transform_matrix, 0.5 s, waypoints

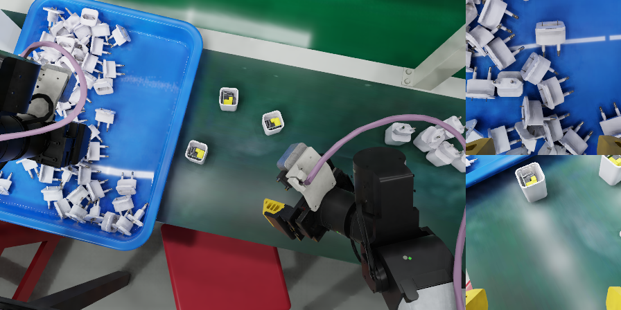R 314 -83 135, 25 69 -68, 89 -44 -12, 64. L 325 270 148, 28 -2 -96, -6 -100 0, 55. Camera 232 -19 771, 18 4 -98, 20 -98 0
right matrix: 0.390 0.887 0.248 0.314 0.575 -0.445 0.686 -0.083 0.719 -0.125 -0.684 0.135; gripper: 0.064
left matrix: 0.958 -0.056 0.282 0.325 -0.054 -0.998 -0.017 0.270 0.282 0.001 -0.959 0.148; gripper: 0.055

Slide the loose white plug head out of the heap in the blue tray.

right matrix: 0.075 0.993 0.090 0.334 0.505 -0.116 0.855 0.013 0.860 -0.019 -0.511 0.077; gripper: 0.058
left matrix: 0.953 -0.030 0.301 0.347 -0.031 -1.000 -0.002 0.256 0.301 -0.007 -0.953 0.086; gripper: 0.048
